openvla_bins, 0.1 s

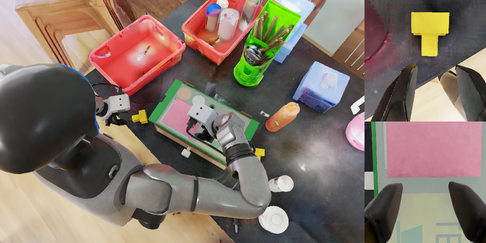R 60 24 740, -41 9 91, 53 -79 31, 47. L -197 -14 812, 49 22 84, 18 92 -35, 38. Camera 809, -1 -35 -94

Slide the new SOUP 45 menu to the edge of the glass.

124 125 129 127 129 130 149 128 128 128 128 128 128 117
